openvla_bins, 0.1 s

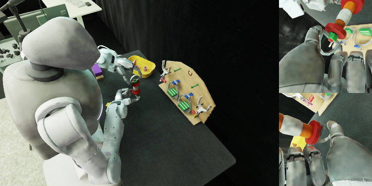R -25 1 1067, 85 -36 38, 51 72 -47, 64, tips -57 -60 202, -56 -139 201, -27 -79 96, -7 -82 91, 12 -87 82. L -35 -79 989, 38 88 28, 86 -44 25, 64, tips -59 59 197, -59 138 198, -26 79 97, -7 82 92, 11 86 82. Camera 926, 0 -63 -78

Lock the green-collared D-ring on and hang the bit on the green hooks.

128 128 128 128 128 128 57 128 128 128 128 128 128 128 128 128 128 128 128 128 128 128 128 128 128 128 128 128 56 128 128 128 128 128 128 128 128 128 128 128 128 128 128 128
